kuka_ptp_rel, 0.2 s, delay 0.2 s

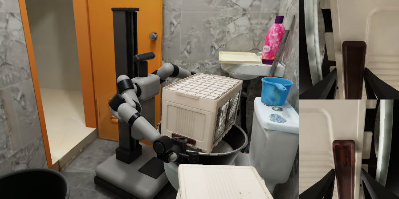R joints 46 136 44 -91 121 65 -94, 443 -225 607, 1 100 0, -3 0 -100, 37. L joints -39 63 -35 -78 64 77 -99, 445 240 596, 2 -100 1, 2 1 100, 37. Torso joints 203. Base. Camera 868 -1140 1189, -53 77 -34, 82 57 0

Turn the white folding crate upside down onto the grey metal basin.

R: PTP_REL {A1 0.25, A2 0.55, A3 -0.02, A4 0.49, A5 -0.55, A6 -0.16, A7 -0.93}
R: GRIP(0.0)
L: PTP_REL {A1 -0.47, A2 -0.22, A3 -0.78, A4 0.58, A5 0.18, A6 -0.49, A7 0.00}
L: GRIP(0.3)
